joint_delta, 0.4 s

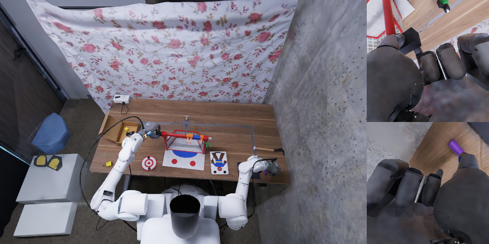R joints -63 -9 20 -112 -113 -51 75, 349 -581 76, -1 -4 -100, 9 99 -4, 40, tips -43 -136 237, -42 -186 237, -13 -139 139, 5 -144 129, 24 -149 124. L joints 58 48 1 -130 39 10 -44, 527 188 238, 13 -22 -97, 99 7 12, 18, tips -53 154 222, -53 181 224, -25 148 130, -6 152 122, 13 163 111. Camera -184 -19 1426, 56 3 -82, 3 -100 -1

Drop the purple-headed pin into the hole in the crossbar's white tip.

R525540524517487514480499i500500500 L500500500500500500500482t500500500i500500500m500500500
